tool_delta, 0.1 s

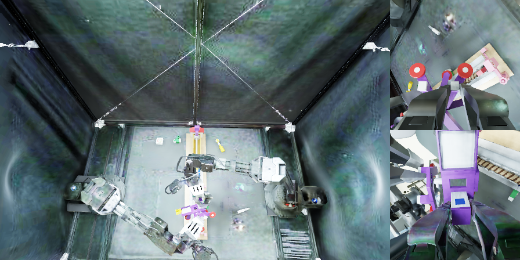R 44 1004 149, 18 71 -68, -17 71 69, 22. L 34 1008 51, 43 85 29, -55 51 -66, 12. Camera 1216, 2 89 45, 100 -2 0

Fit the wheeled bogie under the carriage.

R500500500500500500478 L500498501501500499488
